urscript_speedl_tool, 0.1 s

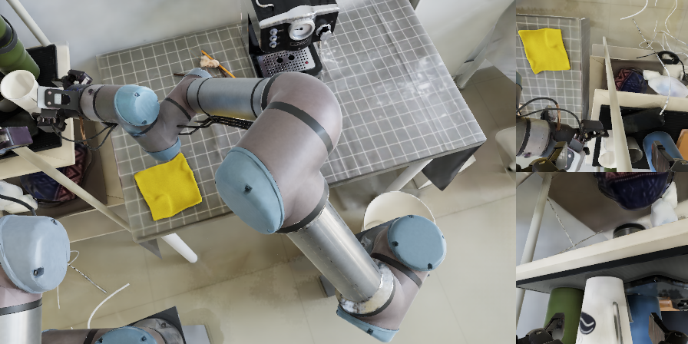R -491 784 479, -87 40 29, -32 0 -95, 88. L -431 585 265, -17 88 45, -94 -1 -33, 88. Camera 1743, 0 93 36, 100 0 0

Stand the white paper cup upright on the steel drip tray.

speedl(in_tool([-0.022, 0.000, 0.085, 0.00, 0.00, 0.00]), a=5) # right
rq_move(0) # right
speedl(in_tool([0.000, 0.000, 0.000, 0.00, 0.00, 0.00]), a=5) # left
rq_move(0) # left
